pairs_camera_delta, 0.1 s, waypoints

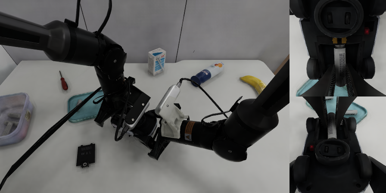R 2 83 457, -76 -1 65, 46 -71 53, 80. L -72 50 479, 1 60 80, -47 71 -52, 13. Camera 465, 1 -66 -75

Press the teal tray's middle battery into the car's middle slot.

R: position x=+0 y=+0 z=+0 rotation rx=+0.2 ry=+0.1 rz=-0.1 grip=-41 | L: position x=+12 y=+5 z=-4 rotation rx=-1.5 ry=+2.1 rz=-1.3 grip=-13
